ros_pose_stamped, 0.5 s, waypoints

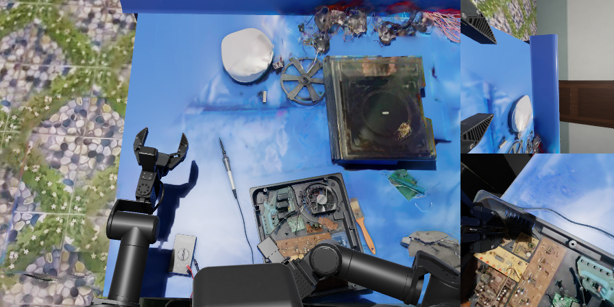R 161 -144 38, 0 1 -100, 62 -79 0, 9. L 595 226 170, 96 -13 -24, -14 -99 -2, 108. Camera 72 9 1351, 35 2 -94, 2 -100 -1
right_pose: {position: {x: 0.1608, y: -0.1443, z: 0.0379}, orientation: {x: -0.946, y: -0.326, z: -0.003, w: 0.003}}
right_gripper: {position: 0.0094}
left_pose: {position: {x: 0.5949, y: 0.2256, z: 0.1700}, orientation: {x: 0.786, y: -0.063, z: 0.614, w: 0.034}}
left_gripper: {position: 0.1080}

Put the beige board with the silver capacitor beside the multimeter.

right_pose: {position: {x: 0.1601, y: -0.1442, z: 0.0578}, orientation: {x: -0.947, y: -0.322, z: 0.000, w: 0.003}}
right_gripper: {position: 0.0000}
